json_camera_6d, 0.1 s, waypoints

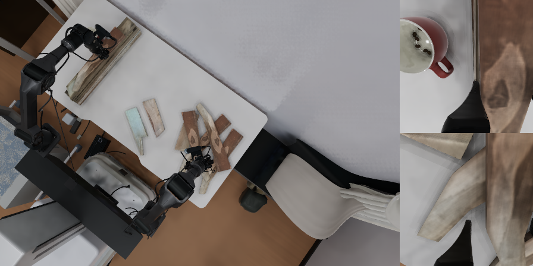R -6 162 1409, -3 11 99, 98 -21 5, 74. L -487 -397 1345, -1 7 100, 78 63 -4, 60. Camera 1443, 0 -8 -100
{"right": {"position": [-0.006, 0.162, 1.409], "rotation": [-0.211, -0.972, 0.101, 0.977, -0.207, 0.051], "gripper": 0.074}, "left": {"position": [-0.487, -0.397, 1.345], "rotation": [0.627, -0.777, 0.061, 0.779, 0.626, -0.042], "gripper": 0.060}}

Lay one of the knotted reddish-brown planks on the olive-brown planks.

{"right": {"position": [-0.004, 0.157, 1.410], "rotation": [-0.210, -0.973, 0.093, 0.978, -0.208, 0.034], "gripper": 0.073}, "left": {"position": [-0.489, -0.394, 1.351], "rotation": [0.619, -0.784, 0.048, 0.785, 0.618, -0.033], "gripper": 0.021}}
